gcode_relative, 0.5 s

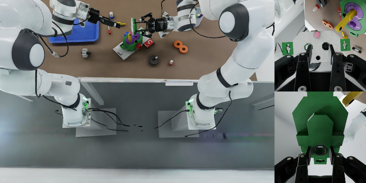R 354 14 217, -28 93 23, -73 -5 -68, 41. L 368 118 207, -11 -92 -38, 71 19 -68, 36. Camera -281 14 1001, 31 -1 -95, 1 -100 1

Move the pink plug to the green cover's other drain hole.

T1 G91 G1 X-0.5 Y-1.0 Z1.9 A2.2 B0.1 C0.4 S1.0
T2 G91 G1 X-1.6 Y-10.8 Z-3.5 A-0.2 B0.2 C0.0 S35.7
